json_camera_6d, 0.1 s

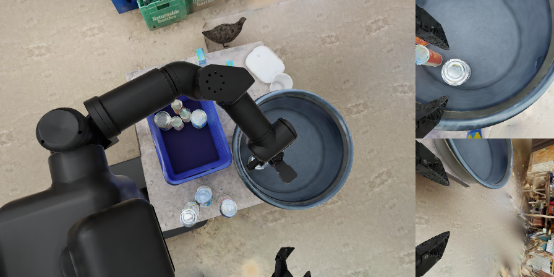R 357 443 863, 68 -35 65, 53 84 -11, 95. L 227 96 982, 12 27 96, -79 61 -7, 95. Camera 1113, 1 -12 -99
{"right": {"position": [0.357, 0.443, 0.863], "rotation": [0.505, -0.418, -0.756, 0.531, 0.840, -0.110], "gripper": 0.095}, "left": {"position": [0.227, 0.096, 0.982], "rotation": [0.604, 0.745, -0.284, -0.788, 0.611, -0.074], "gripper": 0.095}}

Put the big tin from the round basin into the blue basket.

{"right": {"position": [0.357, 0.443, 0.863], "rotation": [0.505, -0.418, -0.756, 0.531, 0.840, -0.110], "gripper": 0.095}, "left": {"position": [0.227, 0.097, 0.995], "rotation": [0.606, 0.749, -0.270, -0.788, 0.611, -0.073], "gripper": 0.094}}
